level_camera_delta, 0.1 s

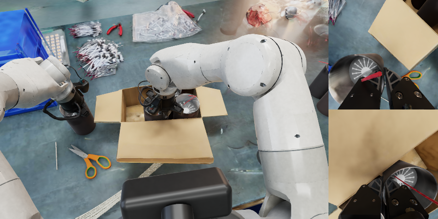R 3 714 481, -1 100 1, -82 -1 57, 2. L -311 719 487, 11 98 13, 76 0 -65, 3. Camera 849, 0 82 58, 100 0 0

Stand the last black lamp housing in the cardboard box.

R503500497500500499515 L500500500500500500497
